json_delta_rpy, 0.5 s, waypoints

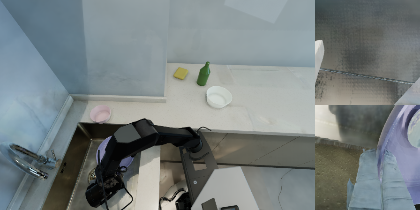R 354 -249 196, 11 -39 -92, 18 -90 40, 4. L 145 330 346, 94 0 -35, -1 -100 -3, 101. Camera 192 -59 964, -8 -59 -80, -99 13 0

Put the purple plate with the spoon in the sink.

{"right": {"position": {"x": 13.8, "y": -14.6, "z": -120.3}, "rotation": {"roll": -0.4, "pitch": 1.2, "yaw": -2.2}, "grip": 0.00}}
